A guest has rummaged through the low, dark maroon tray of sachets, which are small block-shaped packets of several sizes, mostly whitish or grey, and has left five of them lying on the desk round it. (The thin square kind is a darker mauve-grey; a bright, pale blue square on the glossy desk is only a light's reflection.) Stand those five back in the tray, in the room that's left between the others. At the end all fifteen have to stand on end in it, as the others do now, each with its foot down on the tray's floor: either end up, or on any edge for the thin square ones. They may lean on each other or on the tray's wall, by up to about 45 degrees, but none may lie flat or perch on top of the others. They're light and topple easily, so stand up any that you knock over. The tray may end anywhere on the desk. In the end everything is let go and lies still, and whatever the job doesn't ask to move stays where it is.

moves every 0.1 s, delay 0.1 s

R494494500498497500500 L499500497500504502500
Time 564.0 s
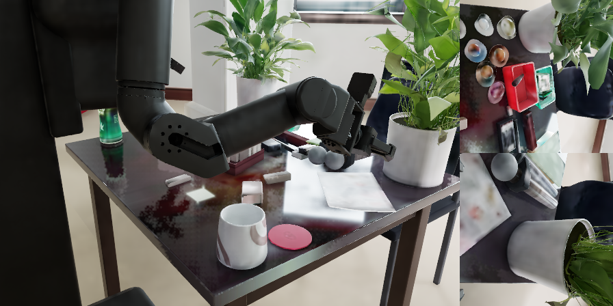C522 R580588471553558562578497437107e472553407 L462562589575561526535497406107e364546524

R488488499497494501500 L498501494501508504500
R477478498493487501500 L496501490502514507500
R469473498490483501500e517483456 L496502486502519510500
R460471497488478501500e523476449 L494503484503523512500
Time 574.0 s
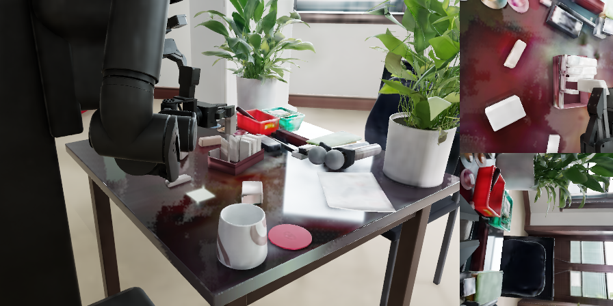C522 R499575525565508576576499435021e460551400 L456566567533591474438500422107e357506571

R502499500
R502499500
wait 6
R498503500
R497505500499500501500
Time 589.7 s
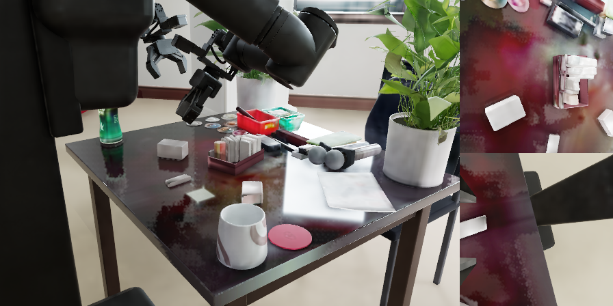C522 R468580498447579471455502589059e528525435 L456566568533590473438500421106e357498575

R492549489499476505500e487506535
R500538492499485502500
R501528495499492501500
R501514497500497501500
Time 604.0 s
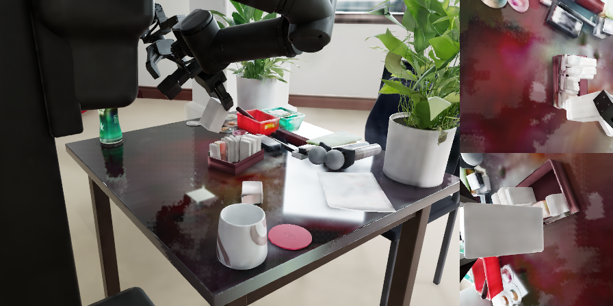C522 R498570523540576552436482575050e537508439 L456566567533590473438500421106e357498575

R522496489507486477500
R521499490506488479500
R515507492504492485500
R511513495502496491500
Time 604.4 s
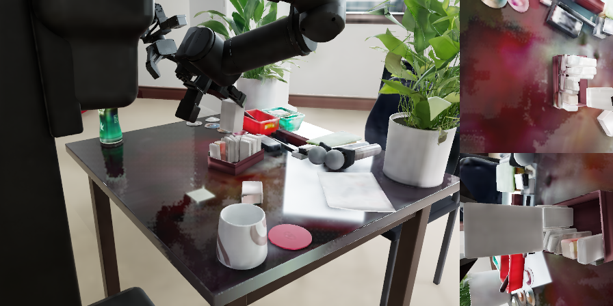C522 R505569519549557566421496561050e539505434 L456566567533590473438500421106e357498575

R505510498500498496500
R502504499
hold
hold
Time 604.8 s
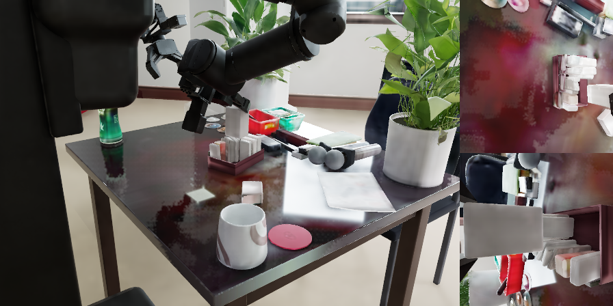C522 R506572518549555567420499560050e539506433 L456566567533590473438500421106e357498575

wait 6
R499502499501501500500
R498504497501502499500
R497510497
R496513499
R497514499
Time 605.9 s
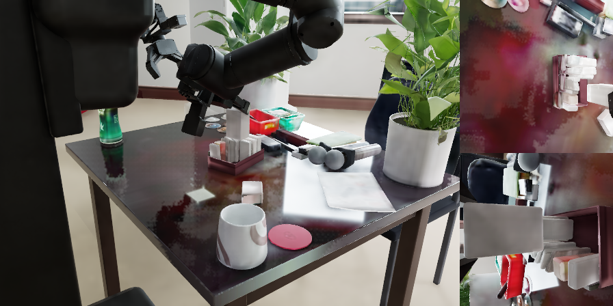C522 R507575518552554566421499562050e538508433 L456566567533590473438500421106e357498575

R497513500
R497517500
R496520500
R496523500
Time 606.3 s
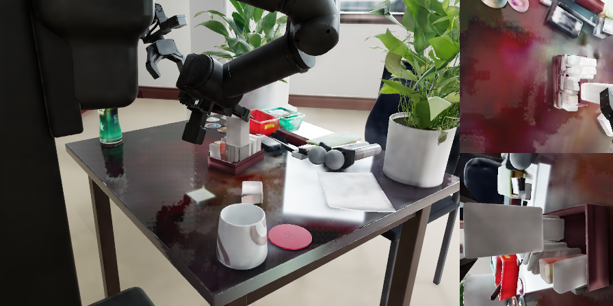C522 R507582518552554567421499562050e536513434 L456566567533590473438500421106e357498575

R496523500
R498523502
R499523503
R501518504
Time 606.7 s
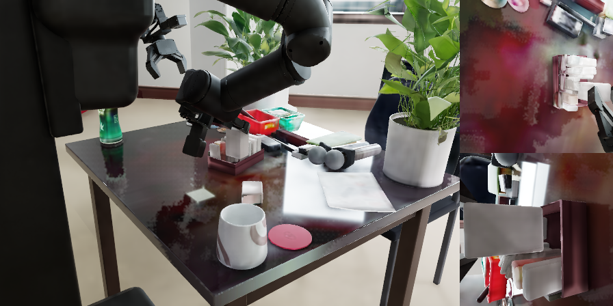C522 R507589519551554567421499562050e534517435 L456566567533590473438500421106e357498575

R501515504
R500510503
R499507502
R498503501
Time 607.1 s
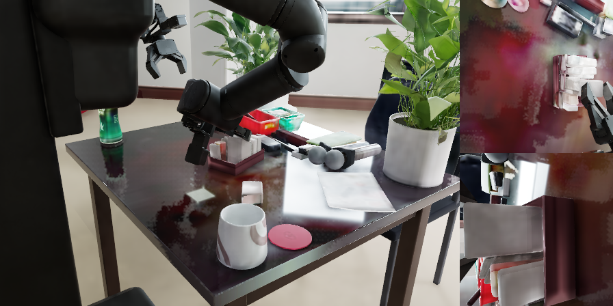C522 R508594520551554566421499561050e532519435 L456566567533590473438500421106e357498575

R498501501
R497500500
R497500500
R497501500
R497501500
R498500501
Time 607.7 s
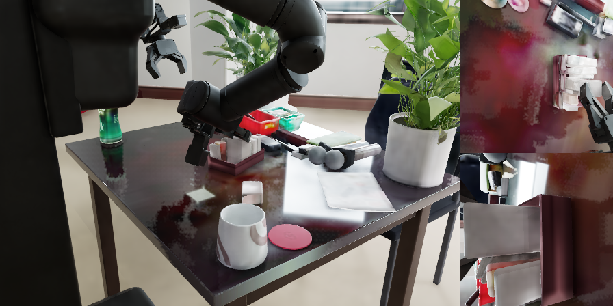C522 R507594520551554566421499561050e532519436 L456566567533590473438500421106e357498575

hold
hold
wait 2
R500500500500500500514
R500500500500500500510
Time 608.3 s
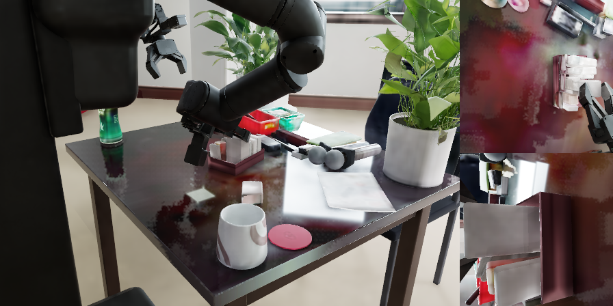C522 R507594520551554567421499561053e532520436 L456566567533590473438500421106e357498575

R500500500500500500507
hold
hold
hold
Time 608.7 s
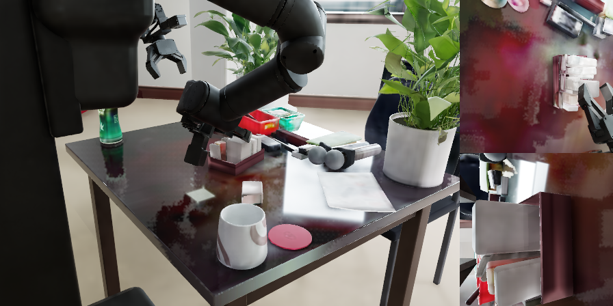C522 R507594520551554567421499561060e533519435 L456566567533590473438500421106e357498575

R500492500
R500483500
R502471494498498501500
R504464488496497502500
R507475470489491504500
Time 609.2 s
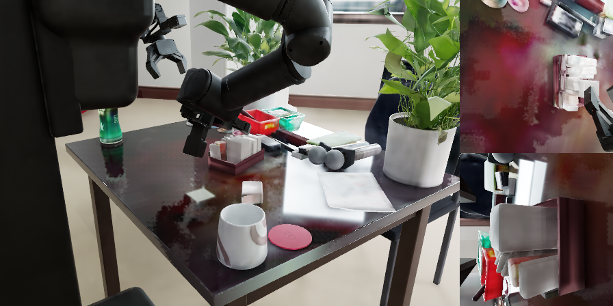C522 R507584516546560565418500558060e537509429 L456566567533590473438500421106e357498575

R507489454483486506500
R511498444481485505511
R510501446481485505511
R511507446481485506514
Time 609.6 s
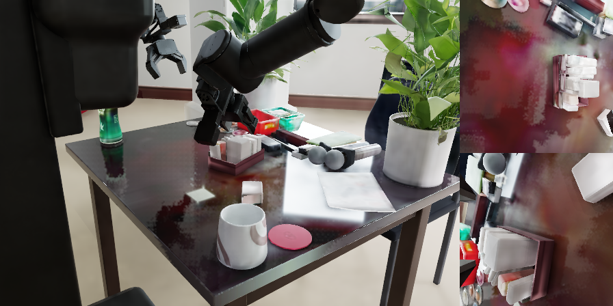C522 R508585497528578556408505539069e542493417 L456566567533590473438500421106e357498575

R511508448481485506509e496465462
R512512447481486505505e495474470
R511514449482486505500
R511518454483488505500
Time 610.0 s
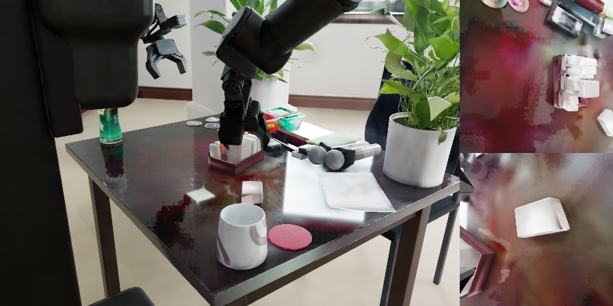C522 R510590476509593536401503516077e541481406 L456566567533590473438500421106e357498575

R510519459485490504500
R506518472490493502500
R504517483494496501500
R500511492497498501500
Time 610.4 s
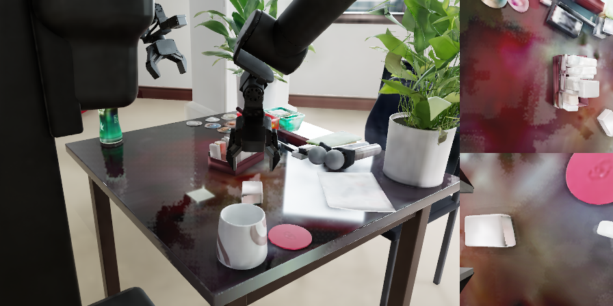C522 R513597464502597523400501505077e541478407 L456566567533590473438500421106e357498575

R499504496
hold
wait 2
R499511499500500501494
R499521499500500501494
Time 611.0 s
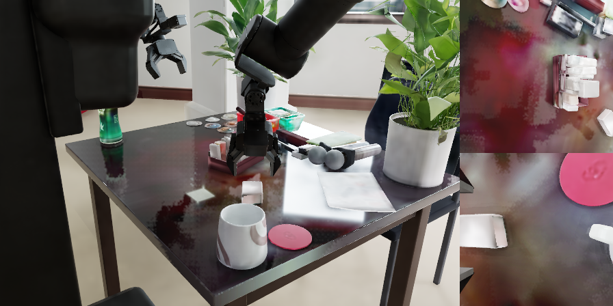C522 R513599464501598522400500504076e542481409 L456566567533590473438500421106e357498575

R499530498499500500492
R499534499500500500495
R499530499
R498523497
